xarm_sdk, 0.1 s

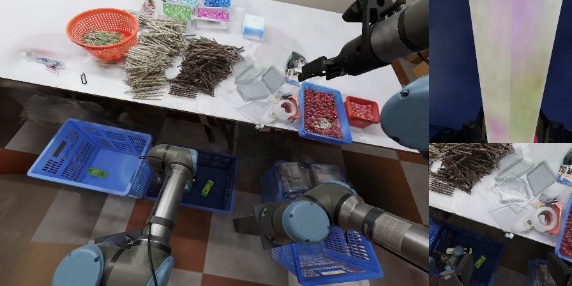R 366 -365 421, 47 2 -88, 0 -100 -2, 88. L 413 110 -637, 0 34 -94, -100 3 1, 58. Camera 50 13 739, 42 -16 -89, -19 -98 9
right.set_servo_cartesian([366.3, -365.1, 420.7, -178.7, -28.2, -0.4])
right.set_gripper_position(850)
left.set_servo_cartesian([413.2, 109.8, -636.9, 179.7, 19.8, -91.6])
left.set_gripper_position(567)

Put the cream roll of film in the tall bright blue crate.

left.set_servo_cartesian([415.9, 108.9, -634.6, 180.0, 19.7, -91.3])
left.set_gripper_position(181)
